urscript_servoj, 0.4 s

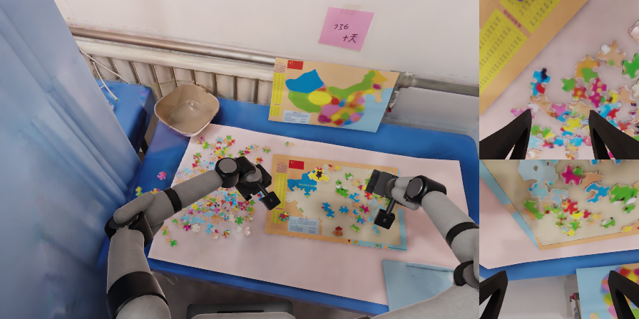R joints -89 69 -104 -82 -53 -26 -21, 402 -449 157, 39 -20 -90, 45 89 0, 89. L joints -52 17 -65 -86 -31 1 -78, 449 -57 65, -3 -7 -100, -56 83 -4, 50. Camera -3 6 1101, 49 -2 -87, -4 -100 0
servoj([-1.5507, 1.2124, -1.8225, -1.4301, -0.9205, -0.4521, -0.3750]) # right
rq_move(3) # right
servoj([-0.9130, 0.3045, -1.1376, -1.4937, -0.5373, 0.0216, -1.3576]) # left
rq_move(113) # left

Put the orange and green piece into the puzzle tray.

rq_move(0) # right
servoj([-0.7226, 0.7238, -0.8519, -1.5378, -0.5311, -0.0487, -1.3267]) # left
rq_move(109) # left
